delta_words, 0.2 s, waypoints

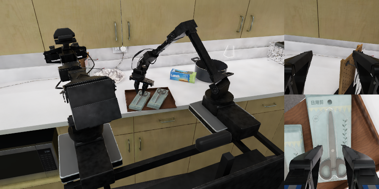R -12 671 1102, -15 99 -7, -92 -12 38, 31. L -326 281 823, -43 -5 90, 90 1 43, 65. Camera 747, 0 53 85, 100 0 0

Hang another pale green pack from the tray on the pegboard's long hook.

R right 3 down 13 near 1 tipaway 2 ccw 2 tipright 3 open 1 L right 0 tipaway 0
